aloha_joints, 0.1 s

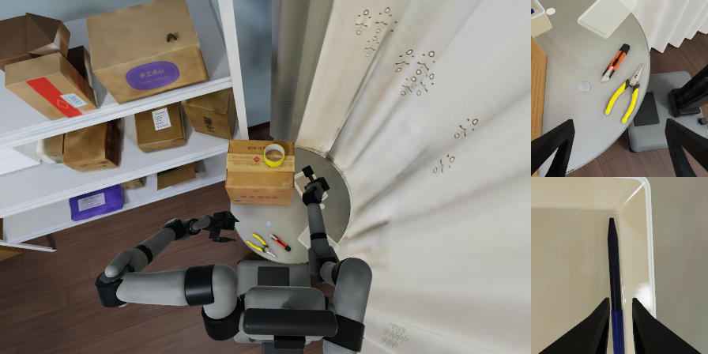R joints 4 -3 -7 -90 -51 55 -32, 518 -194 42, 45 -10 -89, 41 -86 30, 17. L joints -43 84 -78 -110 20 -23 -45, 261 174 220, -10 -74 -67, -99 12 1, 73. Camera 75 49 1333, 35 0 -94, 1 -100 0
[-0.747, 1.461, -1.361, -1.920, 0.343, -0.400, -0.781, 0.81, 0.075, -0.047, -0.115, -1.570, -0.889, 0.962, -0.564, 0.19]

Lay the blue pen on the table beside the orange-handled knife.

[-0.747, 1.461, -1.361, -1.920, 0.343, -0.400, -0.781, 0.82, 0.089, -0.041, -0.111, -1.580, -0.882, 0.952, -0.567, 0.19]
